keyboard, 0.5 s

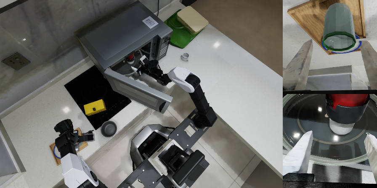R -32 807 518, -71 29 64, 67 1 74, 76. L -387 839 7, -33 94 -6, 21 1 -98, 68. Camera 926, 0 94 34, 100 0 0

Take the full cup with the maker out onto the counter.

R> a14 f6 w13 k2 l1
